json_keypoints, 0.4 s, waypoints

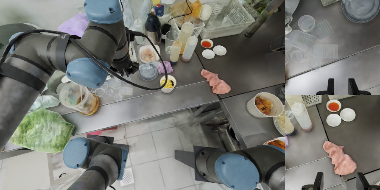R 368 -367 423, 48 1 -87, 1 -100 -1, 46. L 338 142 285, 12 5 -99, -2 -100 -5, 21. Camera 51 2 753, 38 10 -92, 10 -99 -7
{"right": {"points": [309.7, -368.7, 528.4, 367.6, -334.2, 423.8, 368.1, -400.1, 423.1]}, "left": {"points": [323.9, 135.6, 404.0, 337.9, 121.2, 283.9, 339.0, 162.4, 286.2]}}

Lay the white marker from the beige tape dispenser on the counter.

{"right": {"points": [309.7, -368.7, 528.4, 367.6, -337.9, 423.8, 368.1, -396.4, 423.2]}, "left": {"points": [307.7, 182.4, 434.7, 323.8, 165.7, 315.2, 324.7, 206.4, 316.6]}}
